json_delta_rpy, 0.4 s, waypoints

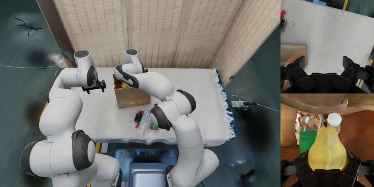R 612 153 200, -2 17 -99, -27 95 17, 71. L 443 326 330, -1 0 -100, -22 98 1, 79. Camera -131 27 1205, 55 1 -84, 4 -100 1

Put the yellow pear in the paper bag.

{"right": {"position": {"x": 3.0, "y": 9.2, "z": -33.2}, "rotation": {"roll": 0.0, "pitch": -0.2, "yaw": -0.4}, "grip": 0.36}, "left": {"position": {"x": -0.1, "y": -0.1, "z": 0.1}, "rotation": {"roll": 0.1, "pitch": 0.0, "yaw": 0.0}}}
